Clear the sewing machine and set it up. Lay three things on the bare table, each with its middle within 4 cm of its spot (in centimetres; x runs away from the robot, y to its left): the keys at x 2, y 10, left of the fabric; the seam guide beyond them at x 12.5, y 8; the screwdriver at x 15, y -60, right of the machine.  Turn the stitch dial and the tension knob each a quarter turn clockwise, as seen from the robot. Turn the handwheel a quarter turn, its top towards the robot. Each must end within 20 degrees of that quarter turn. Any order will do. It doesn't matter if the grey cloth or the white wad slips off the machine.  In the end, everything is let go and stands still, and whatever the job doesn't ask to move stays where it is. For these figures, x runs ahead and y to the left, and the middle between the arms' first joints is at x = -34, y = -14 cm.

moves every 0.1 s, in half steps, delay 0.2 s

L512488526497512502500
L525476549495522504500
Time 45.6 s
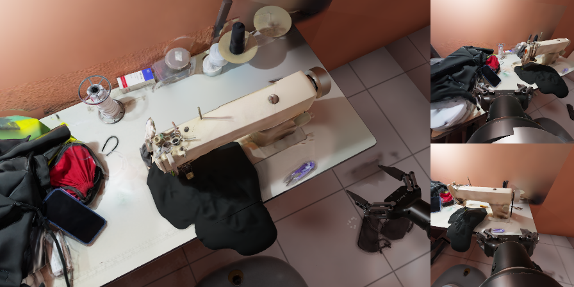C571 R588675292454560566582501557103e634632154 L431675233496561579600499507102e476623094

L530468558496526505500
L530472558496526505500e376480526
L531472560496526505500e360466535
L526480550494524505500
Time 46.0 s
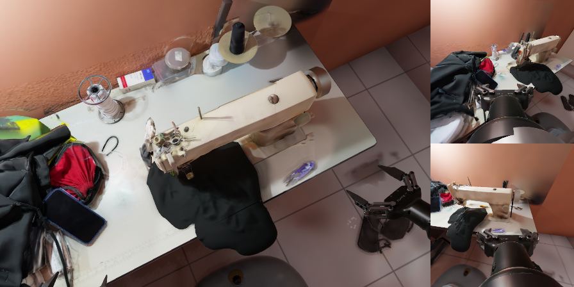C571 R588675292454560566582501557103e634632154 L435670241505564577600501492102e461624098

L525478552494524505500
L527474558494526505500e370446568
L524476554494524505500e374428570
L520480552493524508500
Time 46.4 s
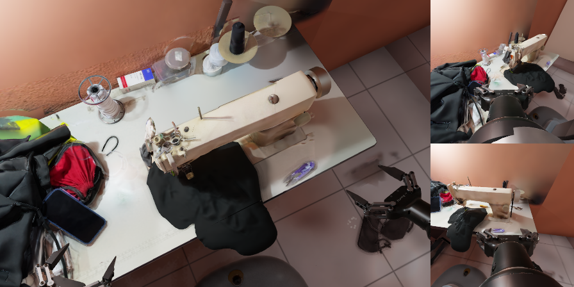C571 R588675292454560566582501557103e634632154 L442665253517567572597504474102e436618108

L523476556495526506500
L520476552494524505500
L520478552494522505500e421402597
L521476557495524506500e428384606
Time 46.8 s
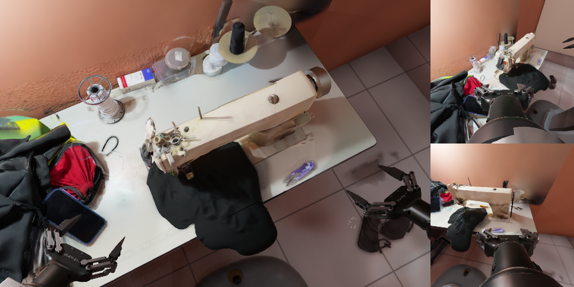C571 R588675292454560566582501557103e634632154 L448660264527571565590506456102e414604125

L518480552495524506500
L519482554494524505500
L523482558492526506500
L515484549495522506500
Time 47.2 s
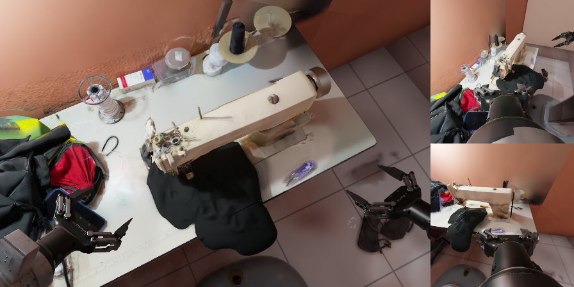C571 R588675292454560566582501557103e634632154 L454655274536574557580507441102e401584145

L517488548495522506460
L529490554492528506460
L520488545496522505460e515428592
L520494545496522505460e523436591
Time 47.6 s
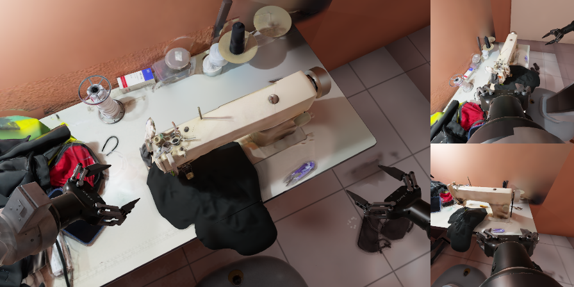C571 R588675292454560566582501557103e634632154 L460652284543578545567506426082e399567167

L530500548492528506462
L521496540496520505474
L518500539496520505489
L536506543492530506500
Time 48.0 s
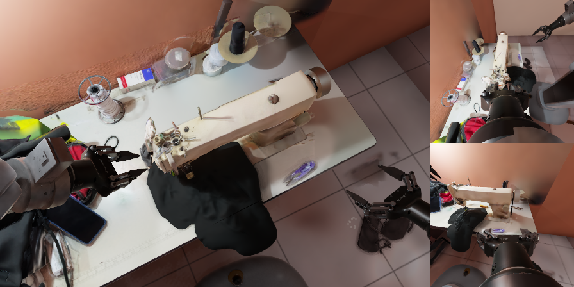C571 R588675292454560566582501557103e634632154 L467650293548581534552505415028e403554188

L525498539496520505500
L514500535496516505500
L523506530494522505500
L528502536496522505500
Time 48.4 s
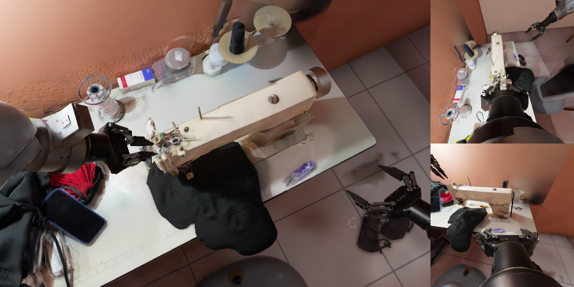C571 R588675292454560566582501557103e634632154 L472650299550584523537503407022e410551203

L508502524500510503500
L508502519498508501500
L512502516497510502500
L515500519500510503500
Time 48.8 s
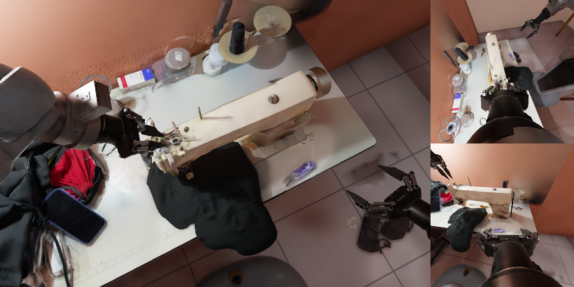C571 R588675292454560566582501557103e634632154 L477651304550586514525501403022e415550214

L509500515500508503500
L507502512498508501500
L507502512498506501500
L504502512498504501500
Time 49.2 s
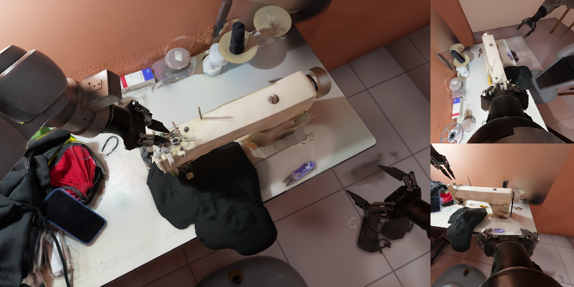C571 R588675292454560566582501557103e634632154 L480651306549587509518500402022e419550220

L507500509498506501500
L507500509498506501500
L503500508
L499500506
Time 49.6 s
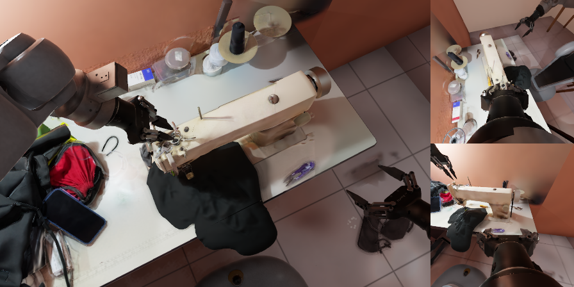C571 R588675292454560566582501557103e634632154 L481652308549587506514499401022e422550224

hold
hold
hold
hold
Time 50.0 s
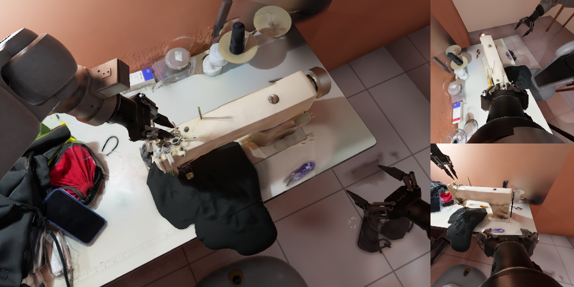C571 R588675292454560566582501557103e634632154 L481652309549587506513499401022e423551225

L516526501
L534550501
L532548495
L522530496
L514522502
L512516499
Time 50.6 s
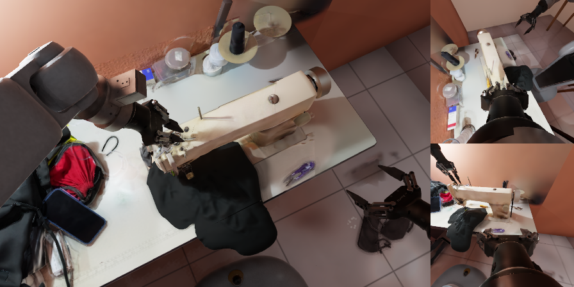C571 R588675292454560566582501557103e634632154 L486659309549587506513499401022e424554228

L507510499
L503504500502500499478
L502502499502500499478
L500500497500500500488
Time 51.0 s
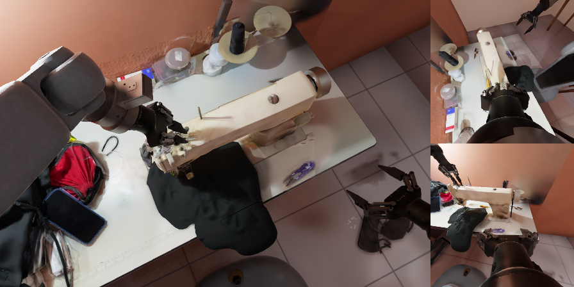C571 R588675292454560566582501557103e634632154 L488662309549587506513499401017e425555229

hold
hold
hold
L500490500
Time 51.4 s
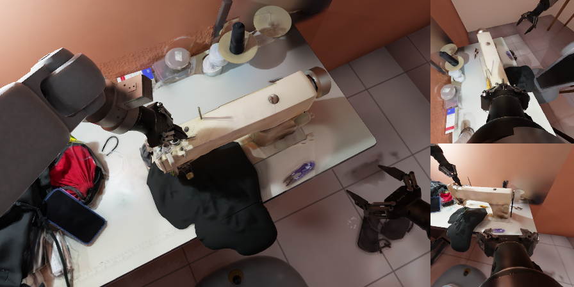C571 R588675292454560566582501557103e634632154 L488662309549587506513500401004e425555229

L500480500
L500458503
L501442502
L501434504
L501436502
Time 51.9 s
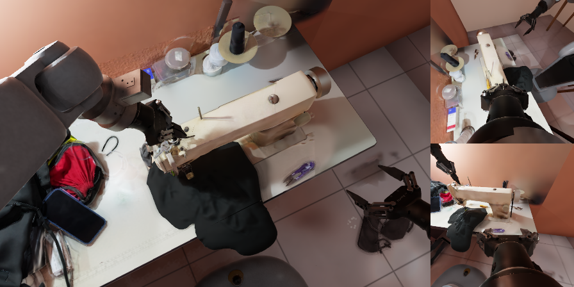C571 R588675292454560566582501557103e634632154 L488657309548587505513499401004e425553228

L501462502
L501486502
hold
hold
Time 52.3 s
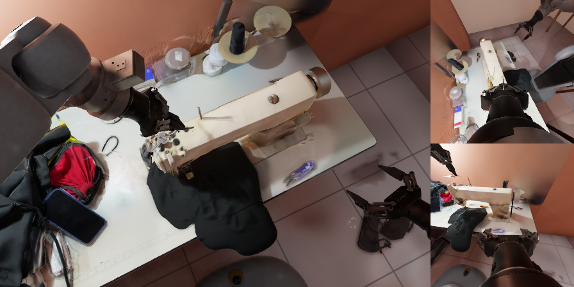C571 R588675292454560566582501557103e634632154 L488647309549587506513500401004e424548225

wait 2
L475500484
L450500465500496500497
L437500458500494500497
L464500470
L464500470500496500497
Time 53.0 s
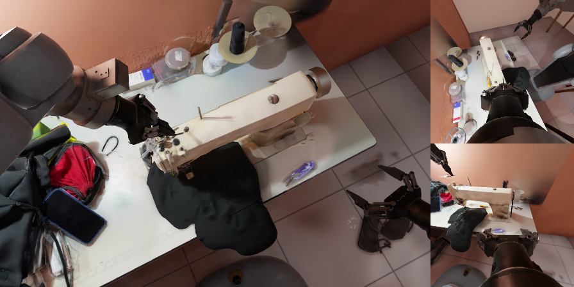C571 R588675292454560566582501557103e634632154 L481647305549587507515499401004e421548220

L453500463
L440502458501494502497
L464500470
L468506469500496500497
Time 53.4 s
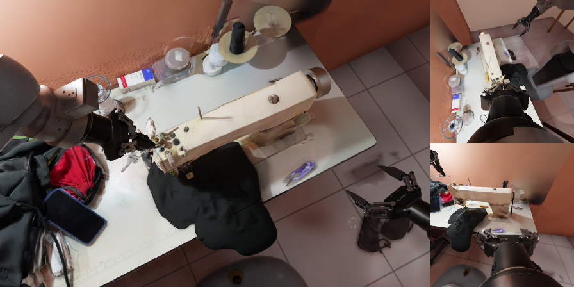C571 R588675292454560566582501557103e634632154 L472647298548587508518500402004e415548211

L459514461500496500497
L453520458500494500497e468520446
L465528459500494500497e470524452
L473538455502494499497
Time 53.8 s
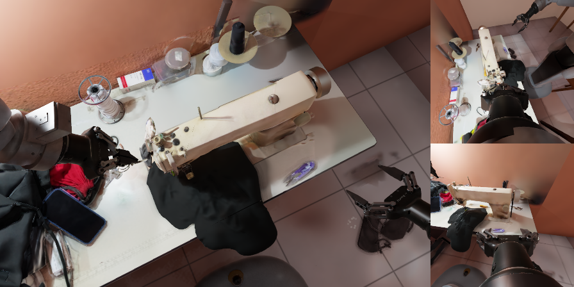C571 R588675292454560566582501557103e634632154 L464649292548587510521500402004e410548203

L478540459
L486546463499496498497
L493554465500496500497
L493566458498494501497
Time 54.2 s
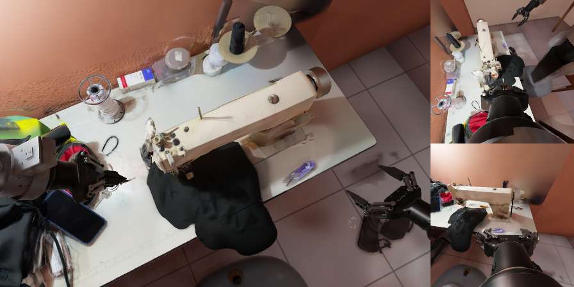C571 R588675292454560566582501557103e634632154 L457656283548587512525500403004e405553194

L500538474
L500538474
L498550474502496499497
L497568460499494498497
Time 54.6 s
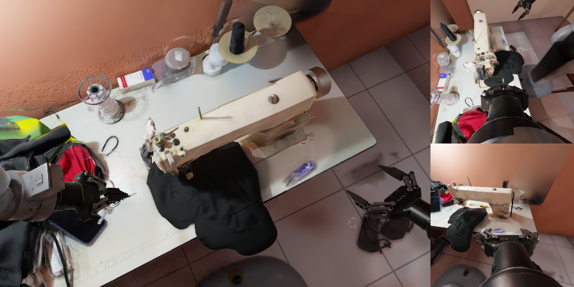C571 R588675292454560566582501557103e634632154 L456667277547587514528500404004e402558189

L501546472
L500542474500498500497
L496552472500496500497
L497568460499494498497
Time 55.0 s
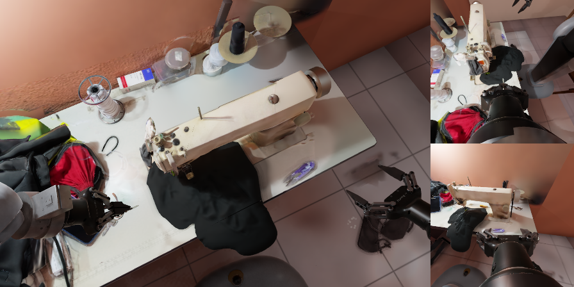C571 R588675292454560566582501557103e634632154 L455676271547587515531499405003e401561187

L500544474e493524488
L500544474499498498497
L498554478500496500497
L497568470
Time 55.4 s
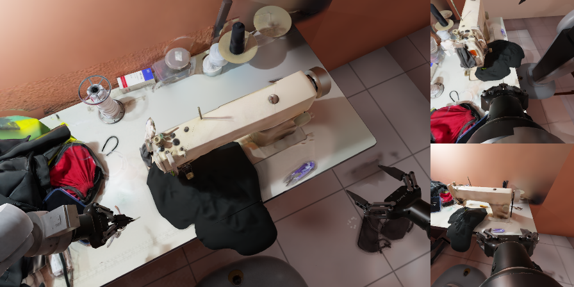C571 R588675292454560566582501557103e634632154 L454688265546587517534500406003e399566184

L497542480
L497542487
L497558492
L498574481
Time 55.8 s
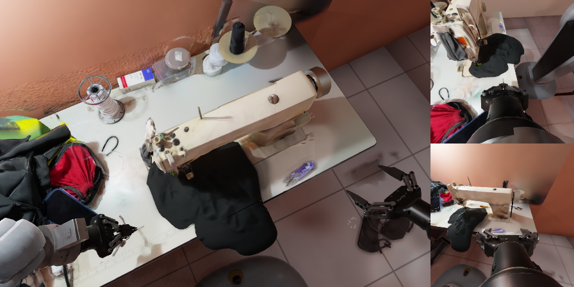C571 R588675292454560566582501557103e634632154 L454698261546587517536499407003e399570185

L496552488
L495542494
L497542502e502524516
L496528501500498500523e501518507
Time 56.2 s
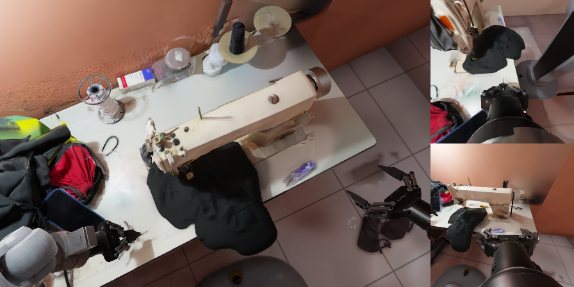C571 R588675292454560566582501557103e634632154 L454710258546587517536499407003e399574190

L495508504501498502523
L498498507501500502519
L500498503500500500505
hold
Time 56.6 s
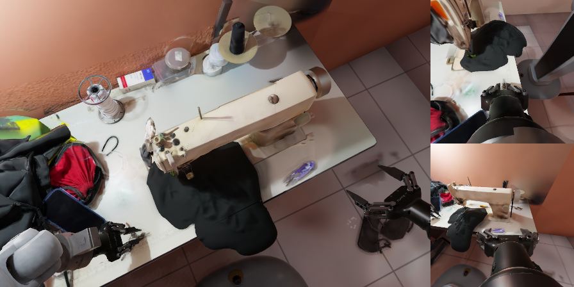C571 R588675292454560566582501557103e634632154 L454714258546587517536499407023e399577191

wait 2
L500476500
L500452497
L505440496
L507440492
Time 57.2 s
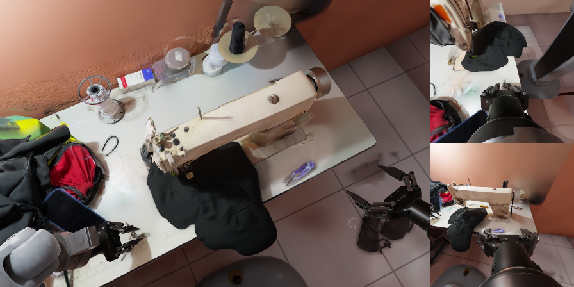C571 R588675292454560566582501557103e634632154 L453711258546587517537499407025e399576190

L506464495
L506490498
L504502495
L502502496
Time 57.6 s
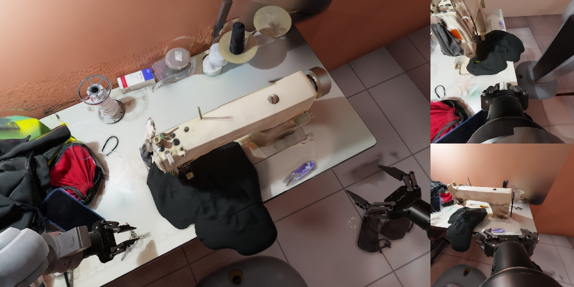C571 R588675292454560566582501557103e634632154 L454702258546587518537500407025e398572183

L502502496
L502502496
L502502496
hold
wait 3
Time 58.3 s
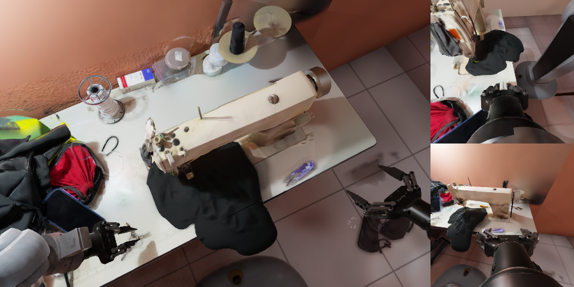C571 R588675292454560566582501557103e634632154 L454702257546587517536499407025e398572183

L497462525504500495500
L492422552505500491500
L482400575507498489500
L481402573507498489500
L482408572507498489500
L485408572507498489500
